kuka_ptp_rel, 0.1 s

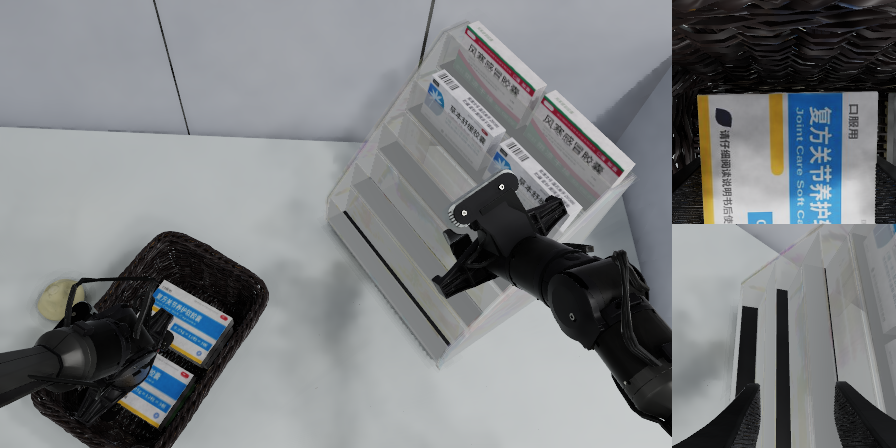R joints 19 70 -54 1 30 -22, 341 -186 275, 68 27 -68, 54 -81 22, 40. L joints -31 93 -35 26 37 -109, 224 245 57, 13 22 -97, 86 -50 1, 80. Camera -20 -7 897, 50 -3 -86, 1 -100 4

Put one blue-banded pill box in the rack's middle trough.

R: GRIP(40.6)
L: PTP_REL {A1 0.10, A2 -2.30, A3 -1.37, A4 -1.55, A5 3.35, A6 2.15}
L: GRIP(75.4)
